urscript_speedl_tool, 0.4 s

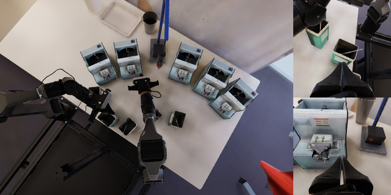R -20 893 280, -17 47 87, 98 -1 19, 2. L -157 782 66, 61 68 -41, -40 -19 -90, 0. Camera 989, 1 98 17, 100 -1 0

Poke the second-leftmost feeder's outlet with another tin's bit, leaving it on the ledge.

speedl(in_tool([0.001, -0.001, 0.000, 0.01, 0.02, -0.01]), a=5) # right
rq_move(218) # right
speedl(in_tool([0.000, 0.000, 0.000, 0.00, 0.00, 0.00]), a=5) # left
rq_move(255) # left
